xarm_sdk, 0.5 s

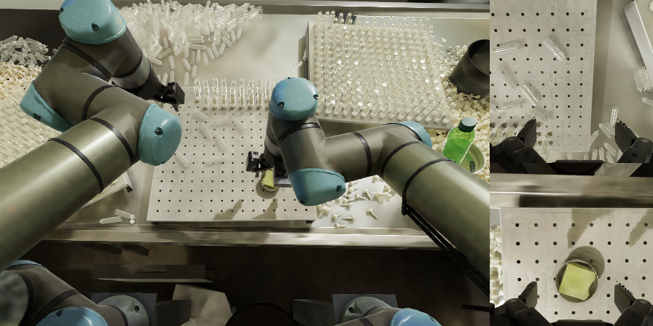R 363 -77 117, 1 0 -100, 0 100 0, 88. L 502 218 213, 24 0 -97, 0 100 0, 87. Camera 86 6 767, 43 -1 -90, 1 -100 1
right.set_servo_cartesian([362.8, -77.2, 116.6, -179.8, 0.4, -179.9])
right.set_gripper_position(850)
left.set_servo_cartesian([502.1, 218.1, 212.7, 180.0, 14.2, 180.0])
left.set_gripper_position(848)

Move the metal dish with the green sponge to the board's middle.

right.set_servo_cartesian([363.9, -74.1, 90.7, -179.9, 0.5, -179.8])
left.set_servo_cartesian([502.1, 217.8, 212.7, 180.0, 14.2, 180.0])
